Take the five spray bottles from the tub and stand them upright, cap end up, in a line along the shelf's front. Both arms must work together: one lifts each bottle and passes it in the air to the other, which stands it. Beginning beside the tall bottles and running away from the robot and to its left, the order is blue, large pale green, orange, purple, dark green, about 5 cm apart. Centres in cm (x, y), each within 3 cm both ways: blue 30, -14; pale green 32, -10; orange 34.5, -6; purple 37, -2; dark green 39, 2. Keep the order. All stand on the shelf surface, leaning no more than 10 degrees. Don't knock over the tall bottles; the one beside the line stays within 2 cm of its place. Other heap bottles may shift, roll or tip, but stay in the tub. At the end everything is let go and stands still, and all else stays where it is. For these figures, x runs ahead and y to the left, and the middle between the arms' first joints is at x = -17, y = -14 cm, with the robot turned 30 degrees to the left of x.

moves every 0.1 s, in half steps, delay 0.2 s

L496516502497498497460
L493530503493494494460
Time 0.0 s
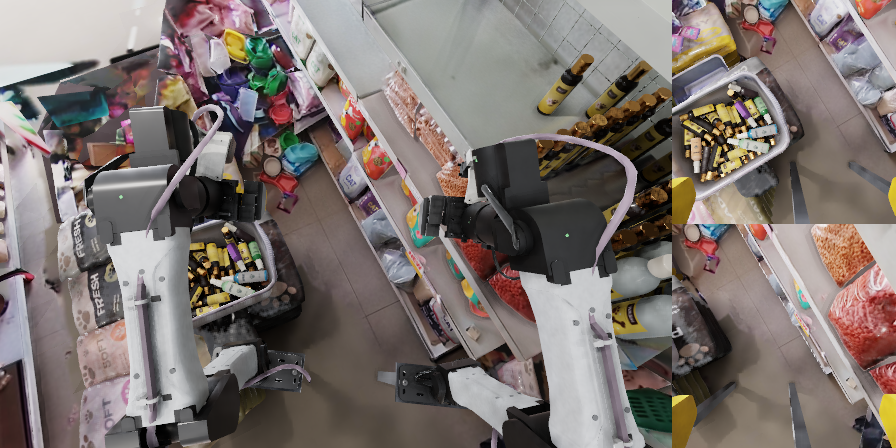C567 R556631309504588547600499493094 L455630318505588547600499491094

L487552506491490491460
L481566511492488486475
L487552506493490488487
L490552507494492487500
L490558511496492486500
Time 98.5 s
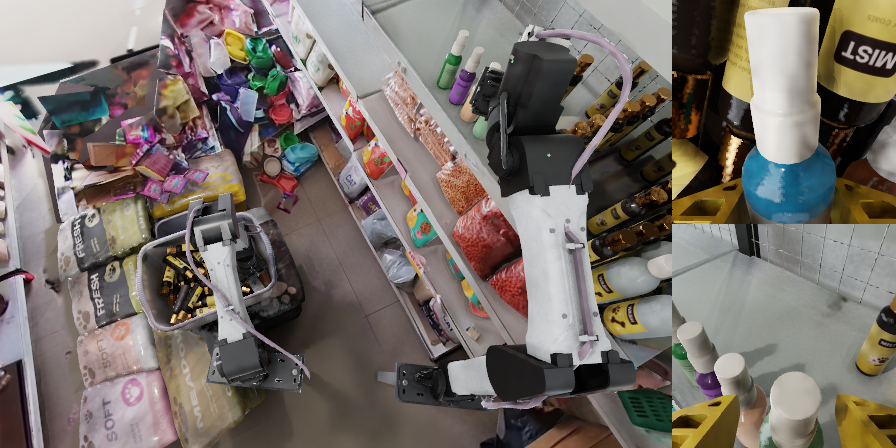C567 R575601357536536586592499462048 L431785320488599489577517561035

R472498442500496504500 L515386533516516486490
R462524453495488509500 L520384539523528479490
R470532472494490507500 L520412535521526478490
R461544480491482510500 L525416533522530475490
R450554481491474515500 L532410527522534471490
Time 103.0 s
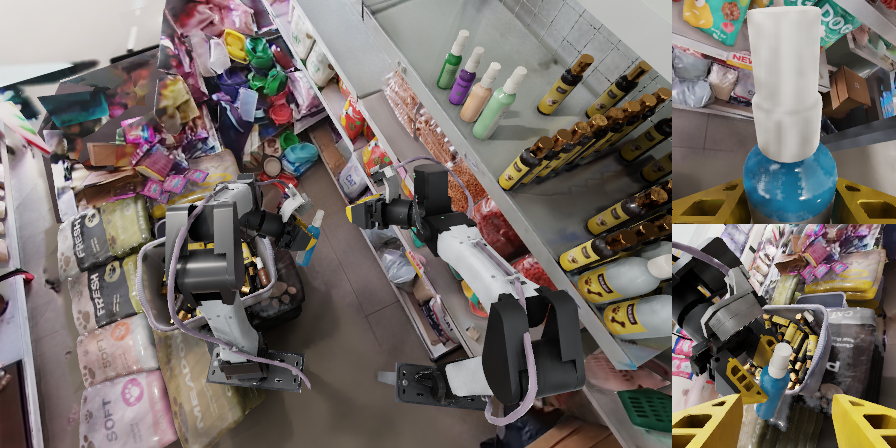C567 R513669332417545532555558560045 L490695323583555492531442425035

R486502498499484507500 L532450512519512474490
R485506496497484508500 L533450511518512472490
R486506498499486507500 L533450511519512474490
R488502499499488507500 L530454513515508476490
R491498500500492504500 L525456513514502478490
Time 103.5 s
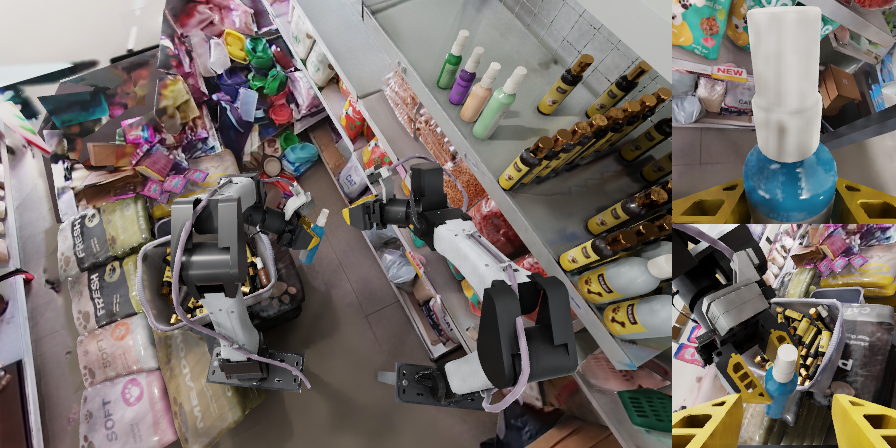C567 R510670332413543525548561563045 L492693323586550487521444420035

R494498501500494504500 L521460513512500482490
R494498501500494504500 L521460513510498483490
R494498501500496504500 L520462511510498483490
R496500500 L520462511510498483490
L518464512509498485490
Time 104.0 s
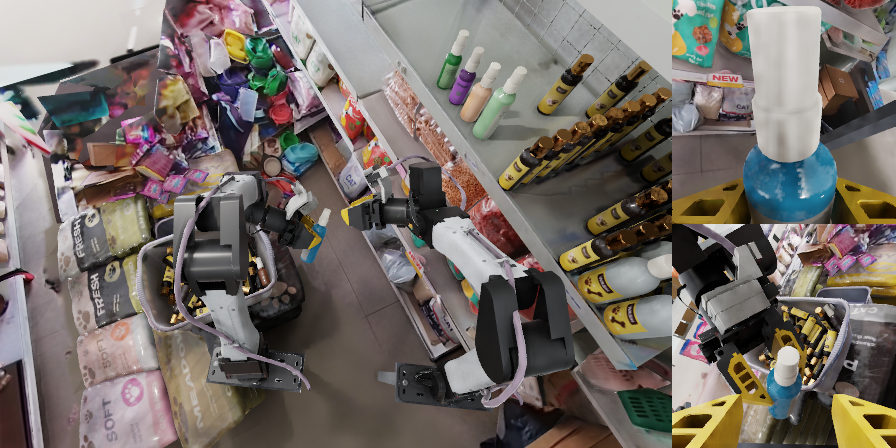C567 R510671332412541523545562564045 L493692323586548486517446418035

L513468510508498488490
L508474508505498491490
L504480505504498494490
L502486504
L501492502
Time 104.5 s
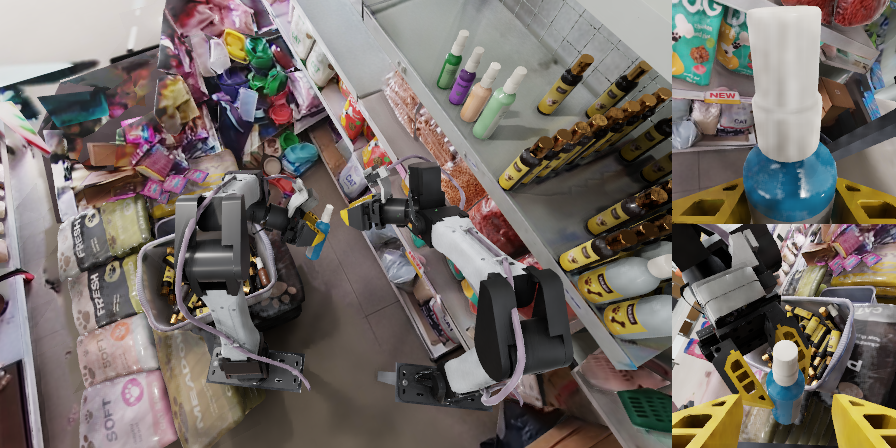C567 R509671331411540521544563565045 L496689325590542487514446417035

hold
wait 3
R487504501499498498500
R473506503
R459510505498496496500
R457512506
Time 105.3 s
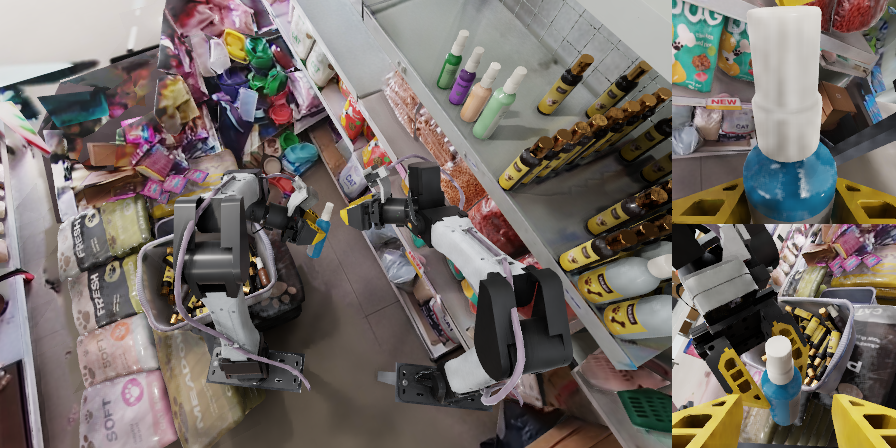C567 R508671332411540521543562565045 L496687325590541488513448416035

R463514510499500494500
R473514512499502494500
R477514512499504494500
R482512513500504496500
R485510511498504496500
